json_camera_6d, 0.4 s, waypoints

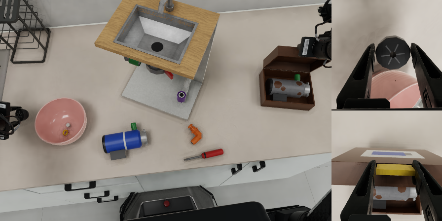R 407 -178 723, 5 -25 97, 100 7 -3, 40. L -445 15 759, 10 -17 98, 15 -97 -19, 38. Camera 763, 0 -42 -91
{"right": {"position": [0.407, -0.178, 0.723], "rotation": [0.056, -0.965, -0.257, 0.997, 0.066, -0.032], "gripper": 0.040}, "left": {"position": [-0.445, 0.015, 0.759], "rotation": [-0.984, -0.163, 0.074, 0.147, -0.972, -0.186], "gripper": 0.038}}

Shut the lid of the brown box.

{"right": {"position": [0.401, -0.119, 0.715], "rotation": [0.067, -0.972, -0.226, 0.997, 0.074, -0.024], "gripper": 0.034}, "left": {"position": [-0.445, 0.015, 0.759], "rotation": [-0.984, -0.165, 0.075, 0.148, -0.971, -0.188], "gripper": 0.027}}
